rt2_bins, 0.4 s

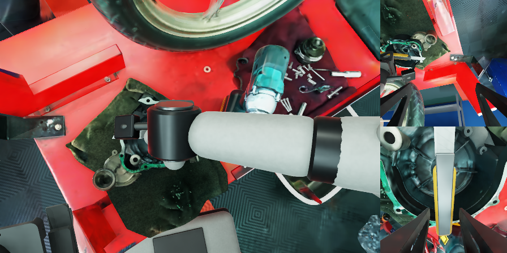R 427 -18 96, 8 -8 -99, 98 -19 9, 41. L 305 192 304, 32 1 -95, -1 100 1, 89. Camera 309 32 651, 22 -14 -96, -20 -98 10

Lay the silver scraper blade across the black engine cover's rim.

0 118 130 191 129 128 129 29 128 128 128 128 128 128 2
